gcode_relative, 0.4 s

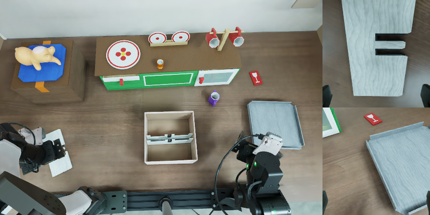R 188 -306 119, 79 -35 -50, -42 -91 -3, 94. L 156 428 60, 1 3 -100, 42 -91 -2, 89. Camera 68 28 791, 35 -1 -94, -3 -100 0

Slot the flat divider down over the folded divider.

T2 G91 G1 X-0.3 Y-0.7 Z-20.9 A-0.3 B-0.1 C-0.1 S90.2
